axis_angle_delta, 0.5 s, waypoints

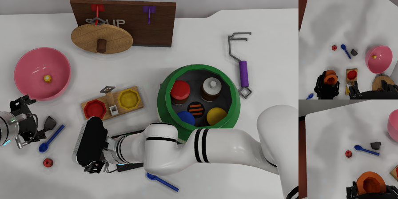R 282 149 63, 12 51 -85, 96 -29 -4, 54. L 335 240 232, 38 -14 -91, 88 35 32, 61. Camera 99 11 1040, 31 -1 -95, -4 -100 0

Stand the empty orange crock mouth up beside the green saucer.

right position: -0.8 0.4 -0.4; rotation: -0.66 -0.61 0.45 3.4; gripper: 1.3
left position: 0.4 1.2 0.0; rotation: -0.41 -0.52 0.75 3.2; gripper: 6.2
